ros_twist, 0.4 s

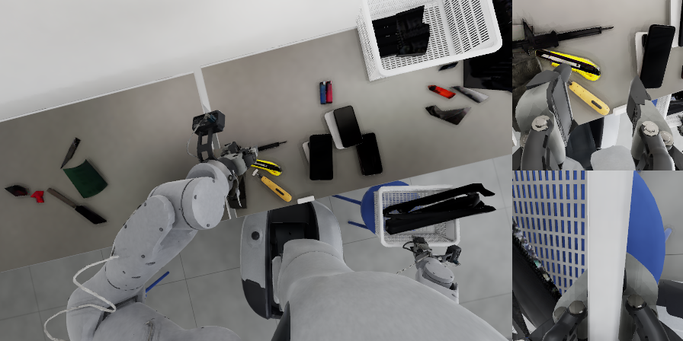R -17 -527 -185, 34 -35 -87, -94 -5 -35, 6. L 349 208 251, 42 -31 -85, 13 -91 39, 43. Camera 295 163 768, 1 4 -100, -1 -100 -4

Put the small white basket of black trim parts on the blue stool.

right_twist: {linear: {x: 0.003, y: 0.000, z: -0.068}, angular: {x: -0.01, y: 0.00, z: 0.00}}
right_gripper: {position: 0.000}
left_twist: {linear: {x: 0.000, y: 0.000, z: 0.000}, angular: {x: 0.00, y: 0.00, z: 0.00}}
left_gripper: {position: 0.043}
